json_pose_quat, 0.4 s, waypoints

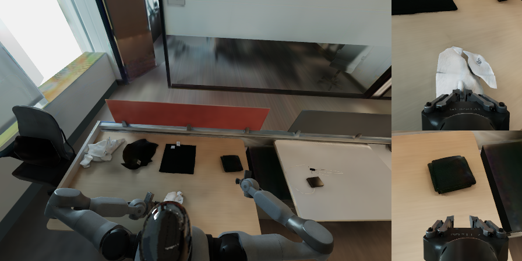R 468 -407 175, 52 -7 -85, -14 -99 0, 32. L 289 113 79, 32 -49 -81, -44 -84 33, 10. Camera -79 -62 1328, 66 0 -75, 4 -100 3
{"right": {"position": [0.468, -0.407, 0.175], "rotation": [0.020, 0.959, -0.066, 0.275], "gripper": 0.032}, "left": {"position": [0.289, 0.113, 0.079], "rotation": [0.219, 0.934, -0.184, 0.215], "gripper": 0.010}}

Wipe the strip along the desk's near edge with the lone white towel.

{"right": {"rotation": [0.019, 0.959, -0.067, 0.275]}, "left": {"position": [0.285, 0.218, 0.080], "rotation": [0.169, 0.952, -0.097, 0.234], "gripper": 0.000}}
